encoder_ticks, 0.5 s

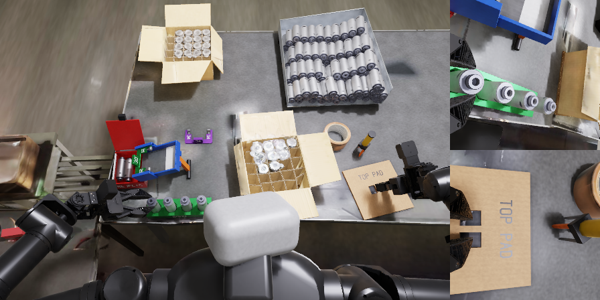R joints 58 -87 -48 -101 -77 55 11, 391 -515 47, 33 9 -94, 25 -97 0, 22. L joints 96 73 67 -120 44 -2 -43, 309 298 94, 27 -72 -64, -94 -35 -1, 32. Camera -38 29 1153, 46 2 -89, 1 -100 -1
2704,1055,1497,900,1173,2672,2168,22,3144,2883,2807,688,2547,2024,1561,32

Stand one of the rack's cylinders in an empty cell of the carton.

2704,1055,1497,900,1173,2672,2168,21,3135,2862,2836,654,2556,2061,1545,0
